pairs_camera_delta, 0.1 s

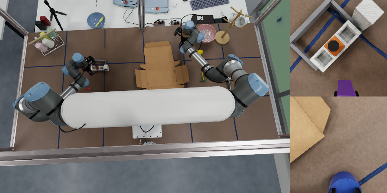R 366 -520 1748, 1 23 97, 54 -82 19, 34. L -515 -225 1641, 0 24 97, 67 72 -18, 29. Camera 1628, -1 -23 -97

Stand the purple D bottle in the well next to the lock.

R: position x=+1 y=+2 z=+2 rotation rx=-0.2 ry=+0.1 rz=+0.0 grip=+1 | L: position x=+53 y=-11 z=-3 rotation rx=+0.2 ry=+6.0 rz=+24.6 grip=-29
